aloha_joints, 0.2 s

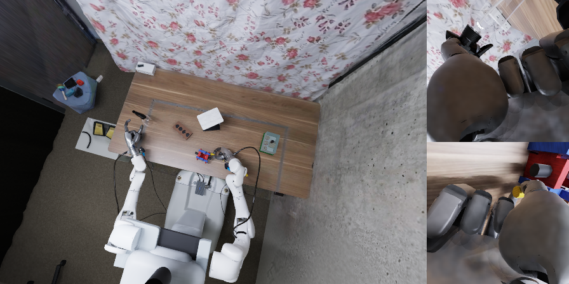R joints -49 -23 -23 -110 -31 -45 55, 470 -41 33, -34 69 -64, -76 20 62, 13, tips -24 -159 231, -23 -179 231, 0 -139 141, 17 -145 132, 34 -150 121. L joints 75 19 -10 -95 -1 -3 35, 531 502 132, 96 -20 -20, 19 98 -8, 83, tips -53 123 236, -54 222 233, -8 139 139, 10 147 132, 30 150 125. Camera 310 -83 1305, 19 5 -98, 25 -97 0
[1.312, 0.337, -0.173, -1.660, -0.011, -0.045, 0.616, 0.86, -0.053, 0.123, 0.236, -0.054, 0.222, 0.233, -0.008, 0.139, 0.139, 0.010, 0.147, 0.132, 0.030, 0.150, 0.125, -0.859, -0.403, -0.399, -1.924, -0.547, -0.789, 0.965, 0.13, -0.024, -0.159, 0.231, -0.023, -0.179, 0.231, 0.000, -0.139, 0.141, 0.017, -0.145, 0.132, 0.034, -0.150, 0.121]

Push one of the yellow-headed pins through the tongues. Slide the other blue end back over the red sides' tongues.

[1.312, 0.337, -0.173, -1.660, -0.011, -0.045, 0.616, 0.88, -0.053, 0.124, 0.236, -0.054, 0.222, 0.233, -0.008, 0.139, 0.139, 0.010, 0.147, 0.132, 0.030, 0.150, 0.125, -0.856, -0.404, -0.401, -1.920, -0.545, -0.783, 0.968, 0.25, -0.026, -0.155, 0.233, -0.023, -0.181, 0.231, 0.000, -0.139, 0.141, 0.017, -0.145, 0.132, 0.034, -0.150, 0.121]
